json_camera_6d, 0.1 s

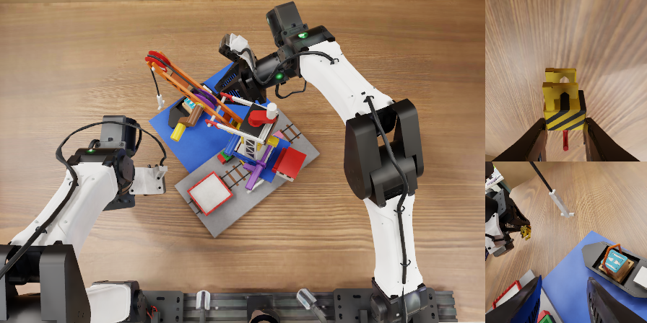R -46 -141 830, -88 32 35, 1 -72 69, 36. L -273 58 860, -32 19 93, 16 98 -15, 26. Camera 890, -1 -31 -95
{"right": {"position": [-0.046, -0.141, 0.830], "rotation": [-0.470, -0.618, -0.630, 0.014, -0.719, 0.695], "gripper": 0.036}, "left": {"position": [-0.273, 0.058, 0.860], "rotation": [0.933, -0.099, 0.347, 0.159, 0.976, -0.148], "gripper": 0.026}}

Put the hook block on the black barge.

{"right": {"position": [-0.046, -0.141, 0.830], "rotation": [-0.469, -0.618, -0.630, 0.013, -0.719, 0.695], "gripper": 0.035}, "left": {"position": [-0.260, 0.038, 0.871], "rotation": [0.928, -0.298, 0.225, 0.315, 0.948, -0.044], "gripper": 0.000}}
